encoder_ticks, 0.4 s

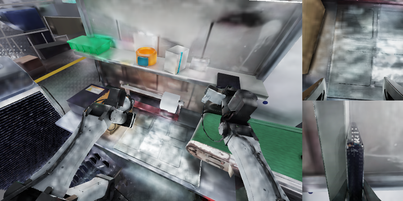R joints 19 111 102 10 8 -90, 581 -49 395, 98 20 1, -1 0 100, 13. L joints 18 66 66 -56 1 2, 281 318 228, 53 15 -83, 28 -96 0, 63. Camera 26 11 731, 61 39 -69, 55 -84 1
2269,3315,3208,2160,2141,1024,13,2249,2801,2801,1408,2060,2066,63

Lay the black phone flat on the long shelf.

2269,3315,3215,2148,2145,1024,70,2249,2801,2801,1408,2060,2066,62
